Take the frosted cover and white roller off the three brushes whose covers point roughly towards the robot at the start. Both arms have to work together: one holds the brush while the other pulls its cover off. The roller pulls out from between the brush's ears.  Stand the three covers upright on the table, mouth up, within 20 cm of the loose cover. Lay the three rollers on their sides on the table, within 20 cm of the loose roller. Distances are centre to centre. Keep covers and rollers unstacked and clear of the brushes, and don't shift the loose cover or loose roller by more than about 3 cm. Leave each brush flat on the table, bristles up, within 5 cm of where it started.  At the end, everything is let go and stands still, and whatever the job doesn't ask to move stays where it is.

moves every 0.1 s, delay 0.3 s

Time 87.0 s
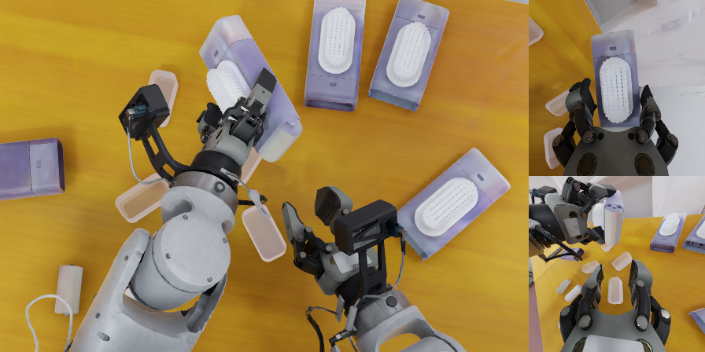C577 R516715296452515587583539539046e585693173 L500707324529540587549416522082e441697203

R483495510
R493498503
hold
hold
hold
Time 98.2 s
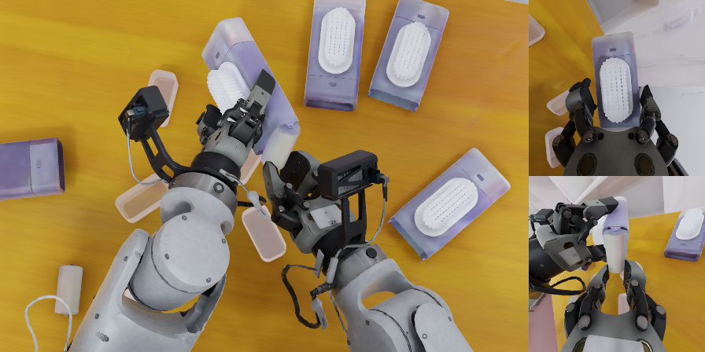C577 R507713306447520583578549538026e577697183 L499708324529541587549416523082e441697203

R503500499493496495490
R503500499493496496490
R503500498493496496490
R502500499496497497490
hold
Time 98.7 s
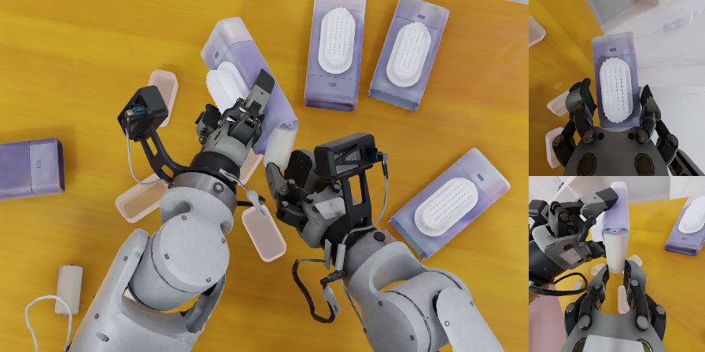C577 R507713305443534575579549537026e580695187 L499708324528541587549416523082e441697203

hold
R501502500
R501502500
R501502500
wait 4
R500501500500500500514
R499500500500500500509
R498499503500500500507
R495495507 L500502499
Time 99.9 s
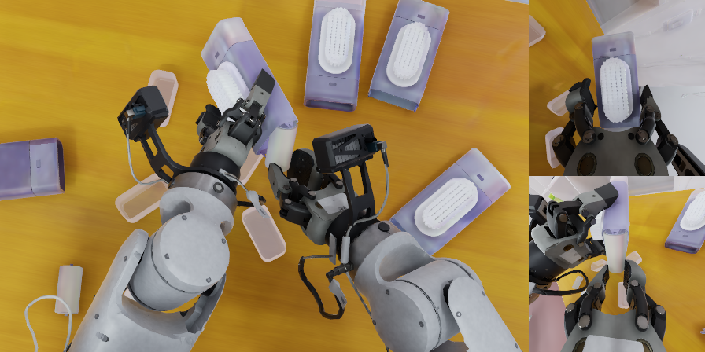C577 R508713305442539571579549538026e582694190 L499708324529541587549416523082e441697203

R496494507 L500502499
R497494503 L500502499
R498495501501500501466 L500502499
R498495501501500501466
R498495501501500501474
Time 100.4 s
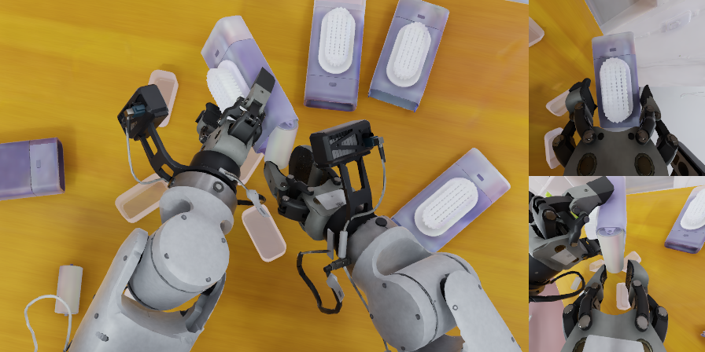C577 R508714306442540571579548537034e581695191 L499707324529540587549416523082e441697203

R498495502501500501474
R498495501501500501474
R500495499499499500490
R501496497496497498490
R502496496494495496490
R503497495492495495490
R504497494491494495490
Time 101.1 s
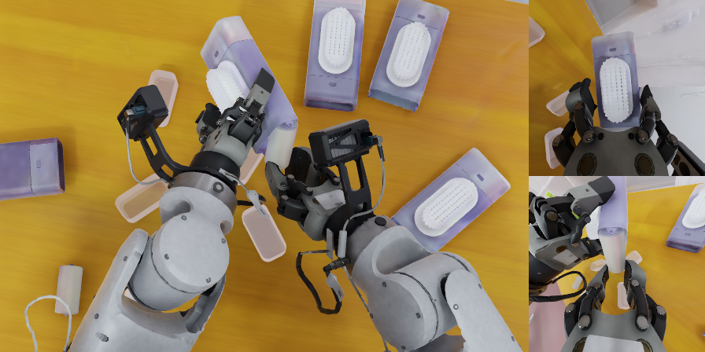C577 R507714305441542569579549537027e581694192 L499708324529540587549416523082e441697203

R504498493490493494490
R504499494491493495490
R503500494492494496490 L498499502
R503501493493495496490 L498499502
R502501492492495495490 L498498502
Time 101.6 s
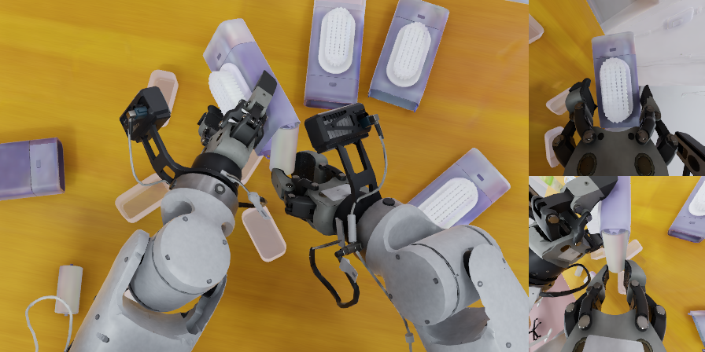C577 R509713302439557555579549537026e584691199 L500708324529541587549416523082e441697203

R502502491492494495490 L497498502
R502502490492494496490 L497497502
R500503492494496498490 L497496503
R499503494497498499490 L497495504
R498504495 L496495504
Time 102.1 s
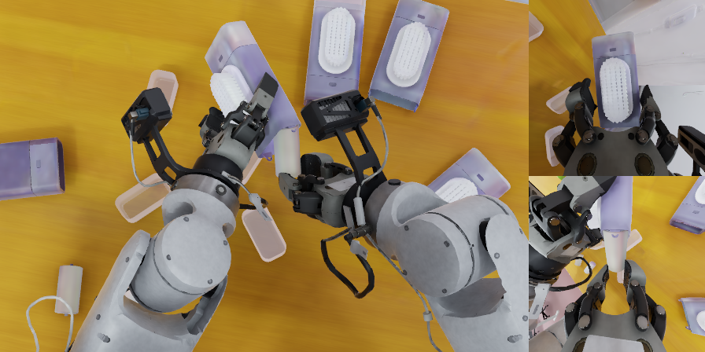C577 R511712300439568542579548537026e586688206 L500709323530542586549416523082e441697203

R498504495 L497495504
R498504495 L497495504
R498504495 L497495504
R498504495 L497495504
R498504495 L497495504
R497501499 L497495504
R496499504 L497495504
R496499505499499500514 L497495503
R497500503499499500514 L500497501
R497501506500500500511 L502499499
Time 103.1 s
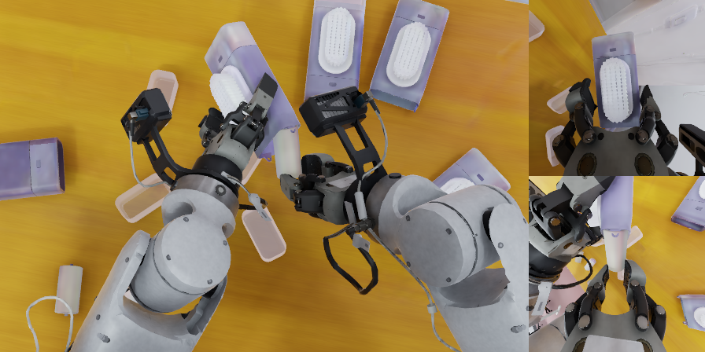C577 R511712300439569540579548537026e586687208 L500709324529541586549416523082e441697203

R495500511501501500500 L501500499
R494499513502501501500
R494498512
R497500506
R499500502
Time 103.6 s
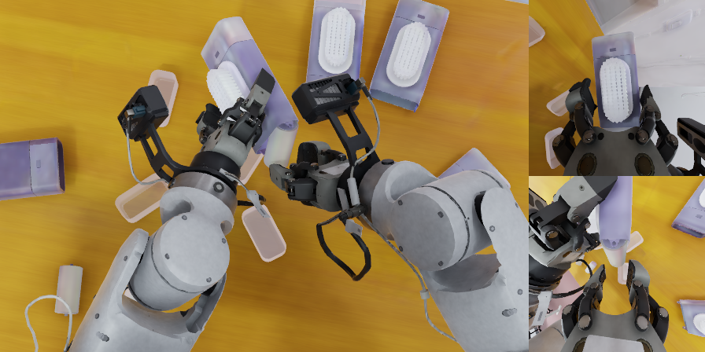C577 R509711304439568540579549537038e584686211 L499708324528540587549416523082e441697203

hold
hold
R503496503511507505500
R505491505522514511500
R506493499527518515500
R506494499529520517500
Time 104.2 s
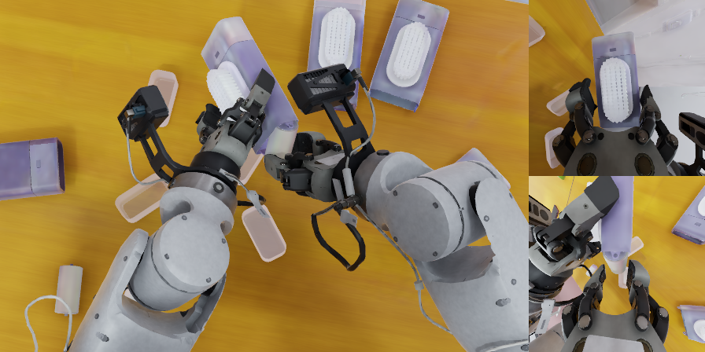C577 R508710307439565544579548538038e582687210 L499708324529540587549416523082e441697203

R504495498528518517500
R503496500526517516500
R498502503513510509500
R493508505501503503500
R496501505499500500462
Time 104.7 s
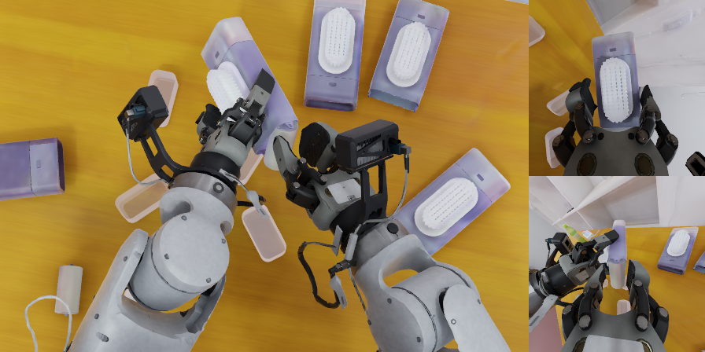C577 R512701311450513586579547539038e579696187 L499708324529540587549416523082e441697203

R499500502500500500462
R500501500500500500472e496501498
R500501500500500500472
R500501500500500500472
hold
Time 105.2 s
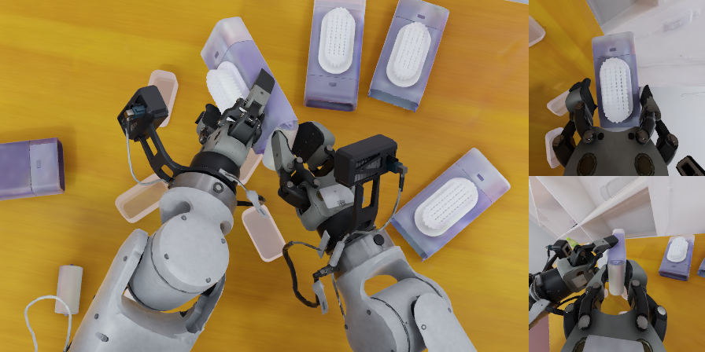C577 R510702313454505589579549538030e574698185 L499708324529540587549416523082e441697203

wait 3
R500501499499500500514
R501502498499500500505
R500502498
hold
R500498500501500500466
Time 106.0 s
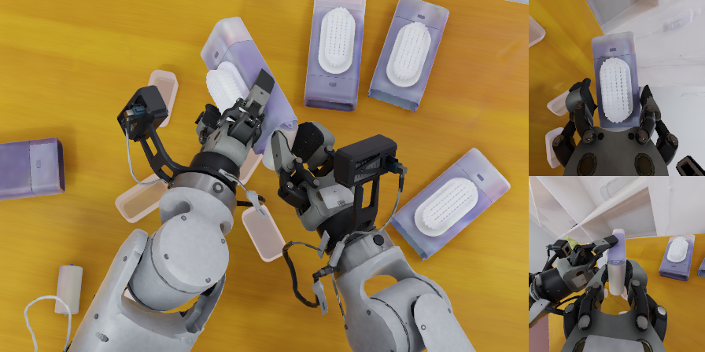C577 R510702313454506589579549537034e573699184 L499708324529540587549416523082e441697203

R500498500501500500466
R500499500500500500475
R500499500500500500475
R500499500500500500475
hold
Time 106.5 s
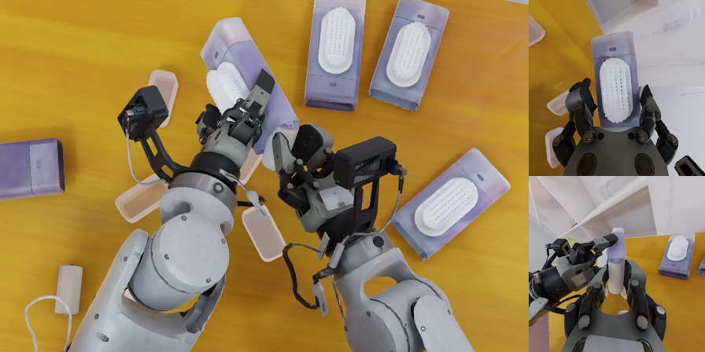C577 R510703312454506589579549537026e573699184 L499708324529540587549416523082e441697203

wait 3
R502499498
R503499497
R504500496
R504501496 L498500501
R503501497 L497500502
R502501497 L495500502
R502501497 L494500503
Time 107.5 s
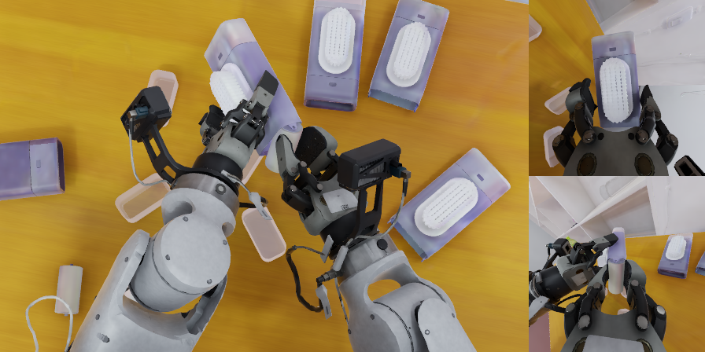C577 R511703311454506589579549537026e574698183 L501708324530541586549416523082e441697203

R502501497 L495500503
R502501497 L494500503
R502501497 L494499503
R502501498 L494499503
R501502499500500500482 L497499502
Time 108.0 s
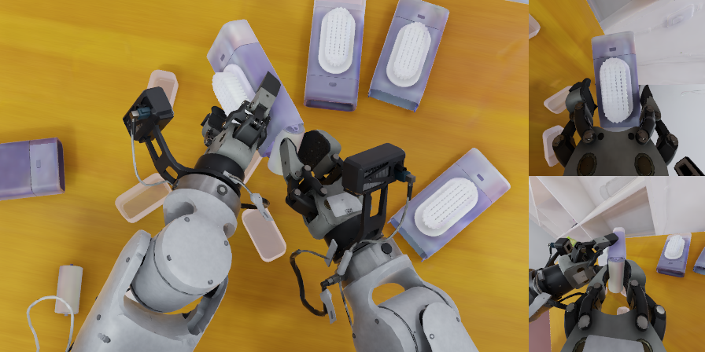C577 R512703310454506589579549537025e574698182 L501708323530541586549416523082e441697203

R501502500
R501502500
R500500500
hold
hold
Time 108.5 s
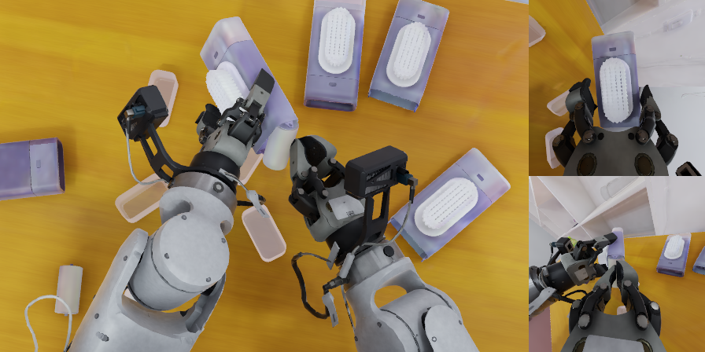C577 R513702310454505589579549538000e575698181 L499708324529541587549416523082e441697203

hold
hold
R500500500500500500540
R500500500500500500540
R500500500500500500532
R500500500500500500512
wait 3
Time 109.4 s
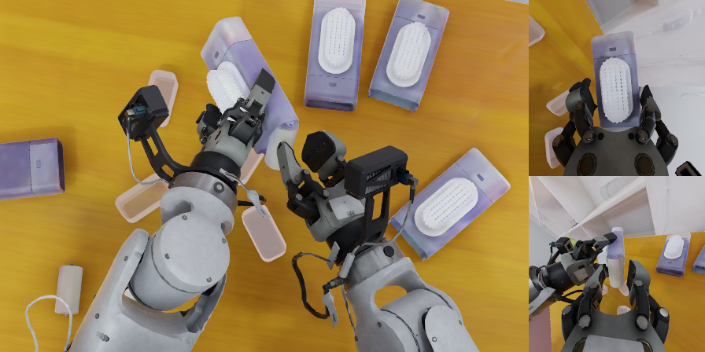C577 R513702310454505589579549538040e575698181 L499708324529540587549416523082e441697203

hold
R494509500
R489517501
R486520501
R487517501
R492509501500500500460
R496503501500500500460
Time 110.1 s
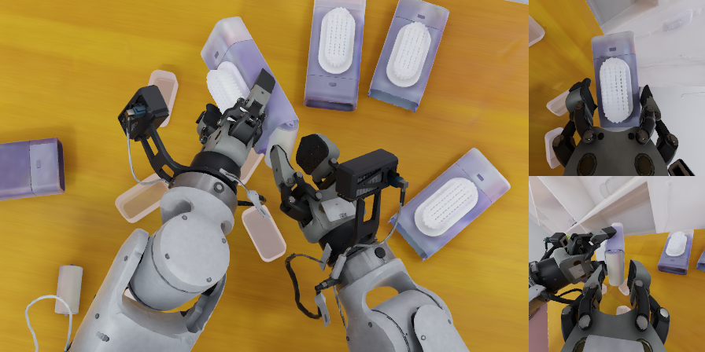C577 R510707310454506589579549537041e573698181 L499708324529540587549416523082e441697203

R500499501500500500472
R500499501500500500472
R500499501500500500472
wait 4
R501500499496498498490
R502500497492495496490
R503500496492494496490
R503501496493495496490
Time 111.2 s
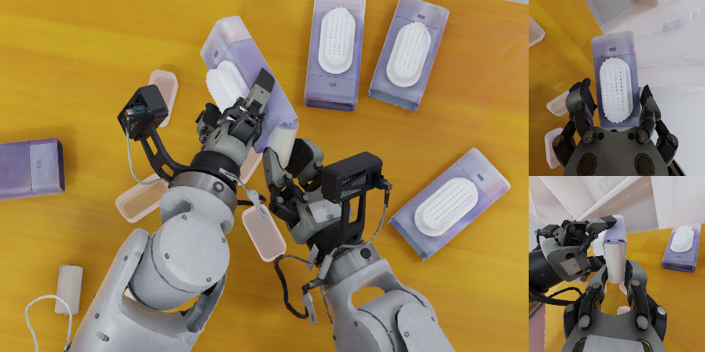C577 R508710310454507588579549537030e572699182 L499708324528540587549416523082e441697203

R503503495495496496490
R503504494496497497490
R502505494497498498490
R501506494497498498490 L498499501
R501507494 L498499501
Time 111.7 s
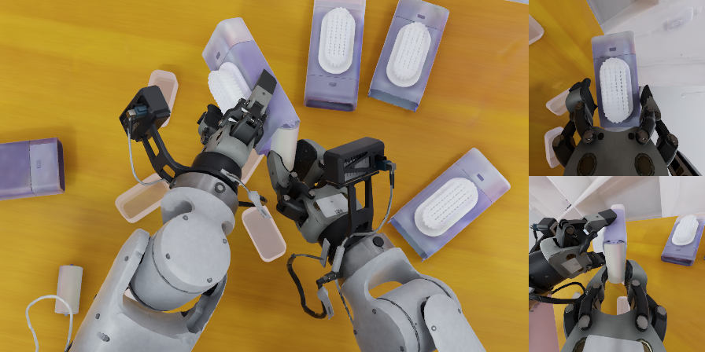C577 R509710308448520583579549538029e576697184 L500708324529541587549416523082e441697203

R501508495 L498498502
R501508496 L497498502
R500507496 L497498502
R500507496 L497497502
R500507496 L497497502
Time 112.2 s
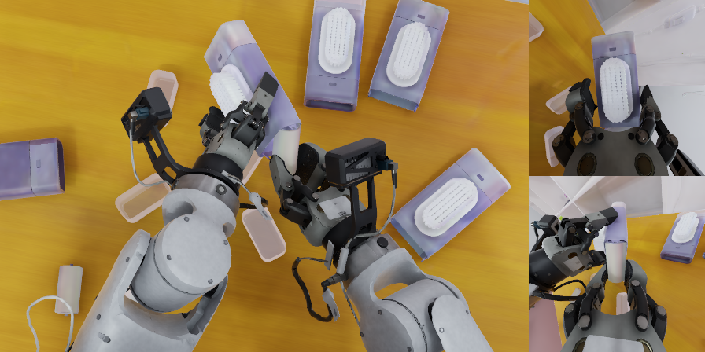C577 R509710307447523582579549538029e578697184 L500709324529541586549416523082e441697203

R500507496 L497497503
R500507497 L497497503
R500507497 L497497503
R500507497 L497497503
R501507495 L497497503
R501508494 L497497503
R501508493 L497496503
R502508493 L496496503
R502509493 L496496503
R501510493 L496495503
R501511492 L496495503
R502511492 L496495503
R501511493 L496495504
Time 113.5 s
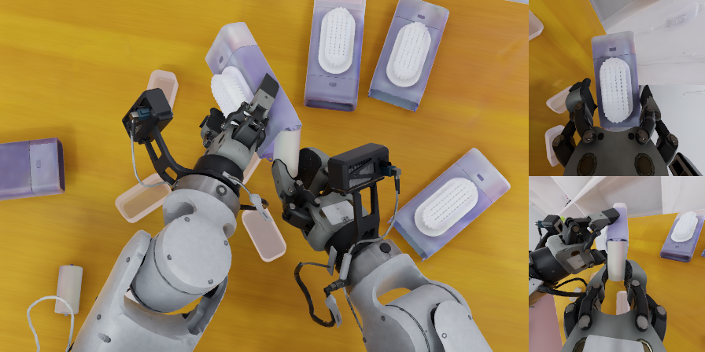C577 R510710306447522582579549538028e578697182 L501709323530542586549416524082e441697203

R500511494 L496494504
R500511494 L495494504
R500510495 L495494504
R500510495 L495494504
R500511495 L495494504
R500511495 L495493504
R500510495 L495493504
R498503502497499499490 L495494504
R497497508496499499490 L495494504
R496499508492496496514 L496493504
R497503506488493493511 L499495502
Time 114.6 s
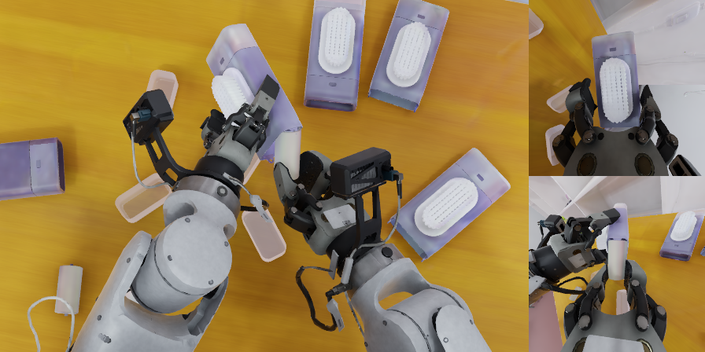C577 R510710305447522582579549538028e579696183 L501710323530542586550416524082e441697203

R498504504487492493509 L501497501
R497500505489492493500 L501502500
R497501504491494494500 L501503499
R497499504494496497500 L500502499
R498500502497498499462
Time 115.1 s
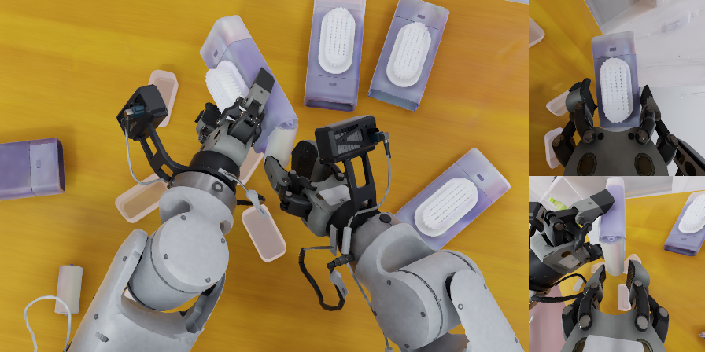C577 R508712307441541570579549537038e580695192 L499707324528540587549416523082e441697203

R499501501499499499462
R500502500500500499474
R500502500500500500474
R500502500500500500474
hold
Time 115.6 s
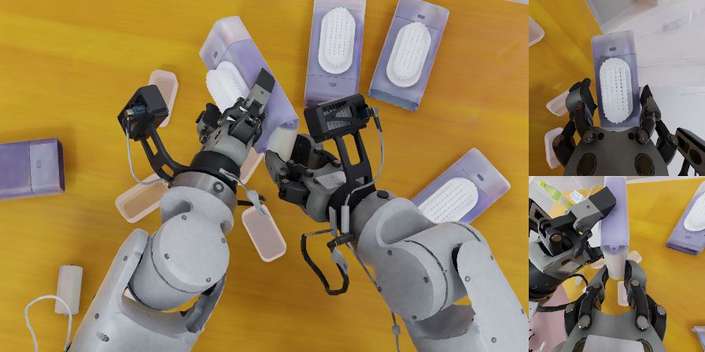C577 R507712308440549563579549537028e581693199 L499708324529540587549416523082e441697203

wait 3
R502501498496498498490
R502502496492495496490
R503503495492495496490
R503505494494496496490
R502507493496497497490
R502509492496498498490 L499498502
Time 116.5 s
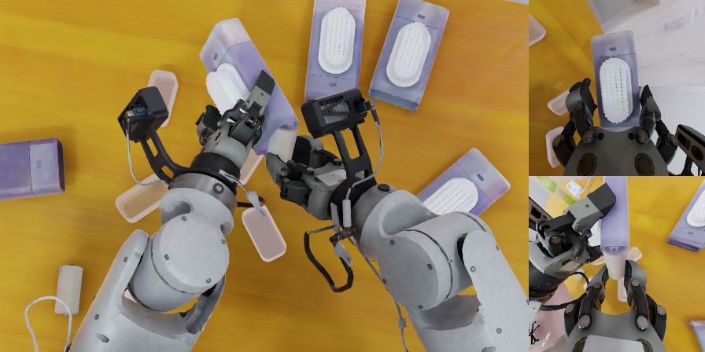C577 R508712307439554558579549537028e581692201 L499708324529541587549416523082e441697203

R501511491497498499490 L499498502
R500513490498499499490 L499498502
R499513489 L498497502
R499513487497499499490 L498495503
R499513487497498499490 L497494503
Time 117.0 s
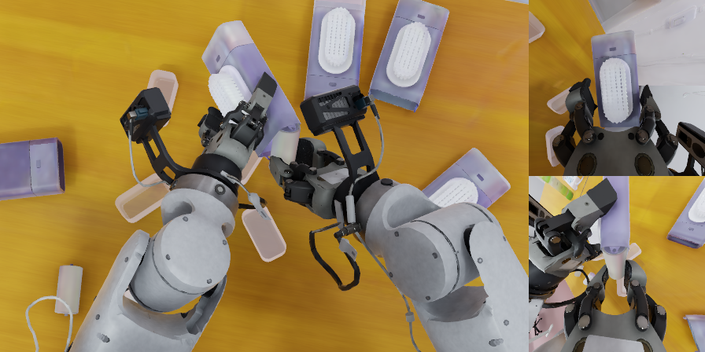C577 R509713306439557554579549538028e582691203 L500709324529542586550416524082e441697203

R498514487497498499490 L497494504
R498513488497498499490 L497493504
R498512489496498499490 L497492504
R499504496 L501498501
L500502499
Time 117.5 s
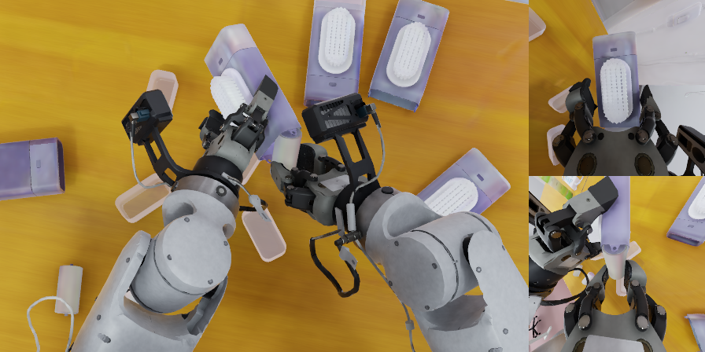C577 R508716303439559553579549537028e583692201 L499708324528541587549416523082e441697203

L500502499
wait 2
R503499494 L498501503
R507499488 L496502507
R506500490 L497504512499503506490
R503501496 L500505515499506512490
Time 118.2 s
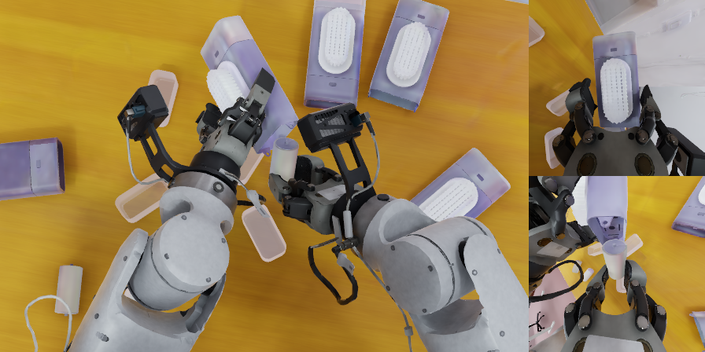C577 R508717301438559552579549537028e583692199 L499708324529540587549416523082e441697205

L502506520498510519490
L503507523497512523490
L501506528498513525490e485492554
L503506528498514525490e490487552
L502508528498513525490
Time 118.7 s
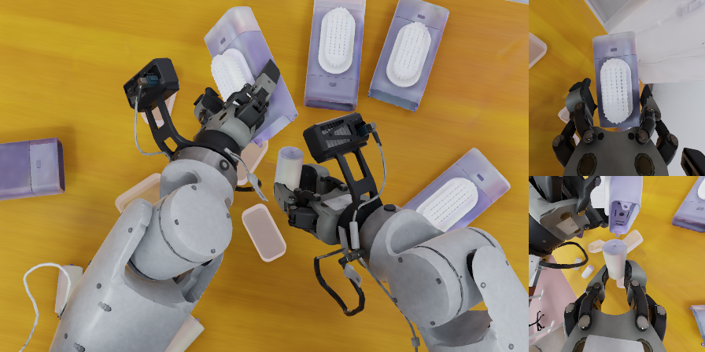C577 R510717299439559552579549537028e585692197 L500712330529550582567429520082e436697216

L501507528498513525490
R496505485497498493490 L501507528497513526490
R493509471494497485490 L501506529498513526490e510475542
R486510456492494478490 L502506529498513525490e519476535
R483512448490492474490 L503510527497513524490
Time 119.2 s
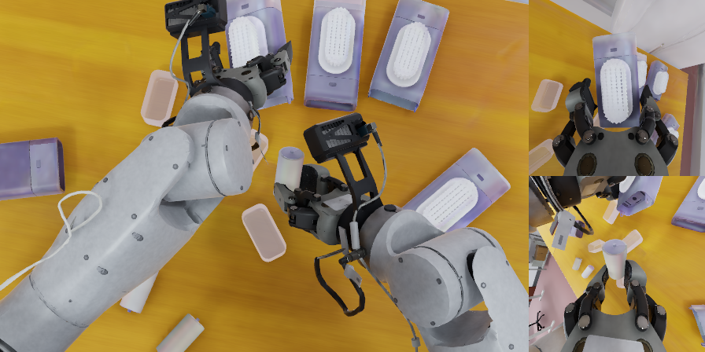C577 R510719297441563550581547536028e585691199 L502718344521567571595470499082e433688244

R481512444490491473490 L502526525498510519490
R480511444490491473490 L500543523499506514490
R480520449490491475490 L500548513498502507490
R481529454491491477490e489451575 L500541508
R497540477497494483490 L500528505
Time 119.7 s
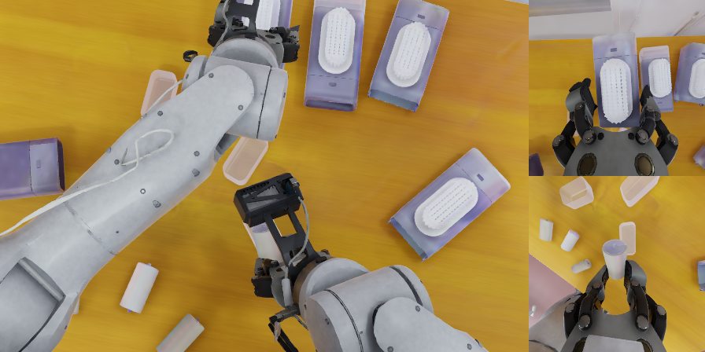C577 R505726274469590531591518537028e584688208 L504726356510573567598505480082e440678258

R502544498502496493490 L498520502
R503538500 L499508502
R502527496
R501512499 L501498501
R500505499
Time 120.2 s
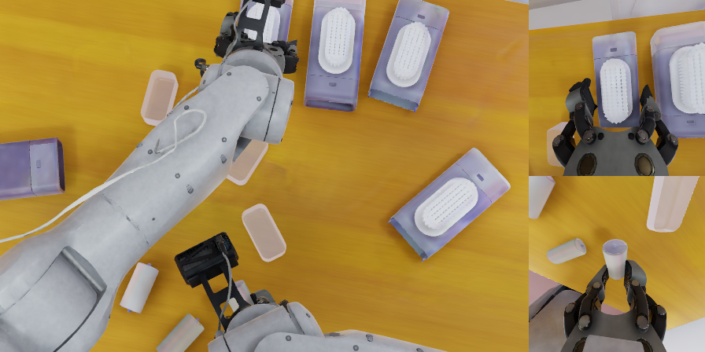C577 R499743259490597520589500545028e580679225 L504742359508575566597509479082e449675259

R501503499
R501503499
R501503499
R501503499
R501503499
R501503499
R501503499500500499518 L500500500500500500523
R501503499500500499518 L500500500500500500523
R501503499500500499515 L500500500500500500520
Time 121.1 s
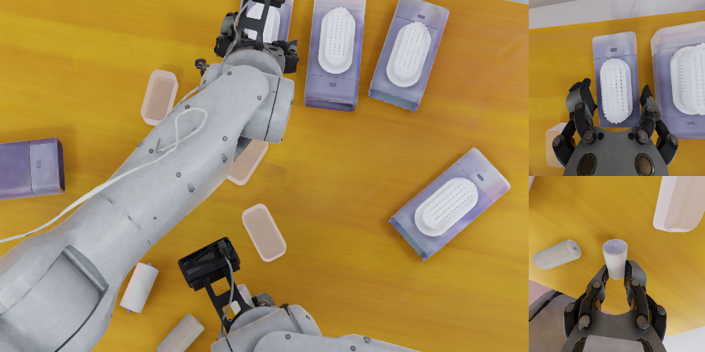C577 R499747259490598520589500545028e580681223 L504742359508574566597508479082e450675259

L499501500500500500505
hold
hold
hold
R500487500 L499483497
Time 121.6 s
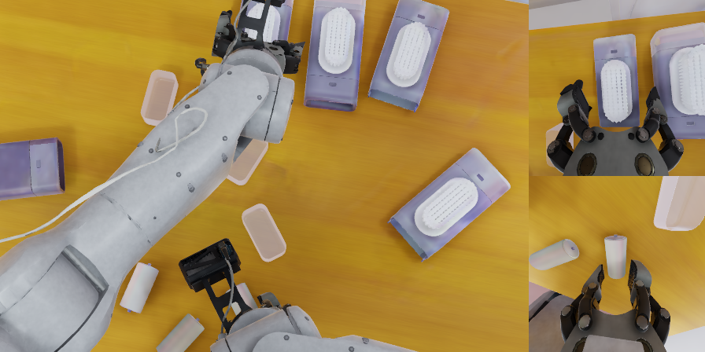C577 R499747259491598520590499545044e580681224 L504742359508574566597508479103e449675259

R499474501 L499466495
R498462504 L497452500
R498458504 L493449502
R498464504 L487461512
R498471504e504474520 L485476520
R500485503 L488492513
R500493504 L494497505
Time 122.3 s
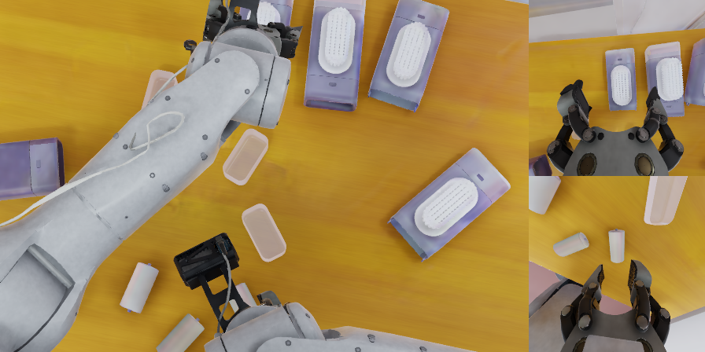C577 R499734258491598519590499544044e581675229 L502724359508575566598508479103e442675261

hold
hold
hold
hold
hold
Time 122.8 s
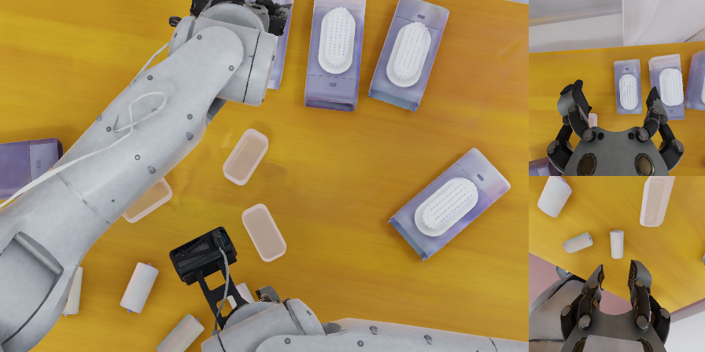C577 R499729259491598519590499544044e581670233 L498720363508574566598508480103e440673263

hold
hold
hold
hold
hold
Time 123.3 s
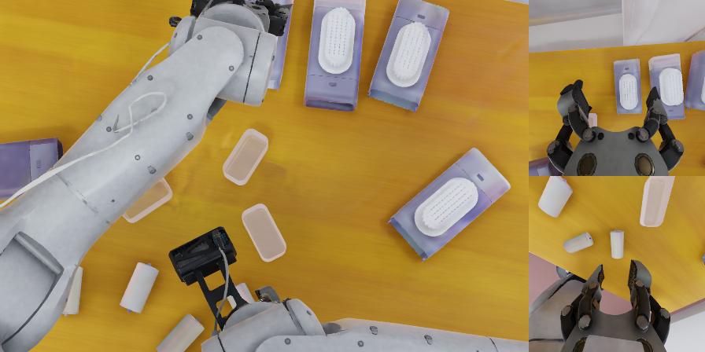C577 R499728259491598520590499545044e581670233 L498720363508574566598508479103e440673263

hold
hold
hold
hold
hold
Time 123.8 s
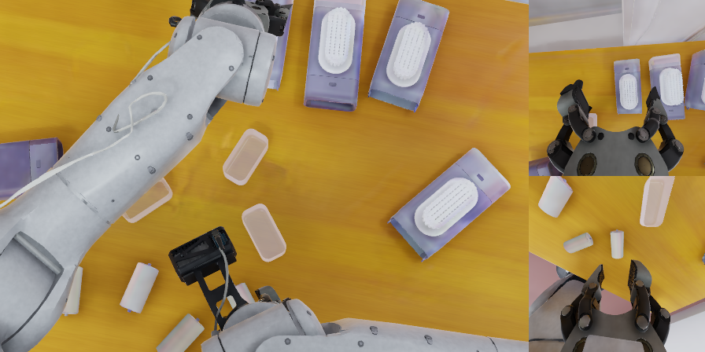C577 R499728259491598520590499545044e581670233 L498720363508574566597508479103e440673263

done
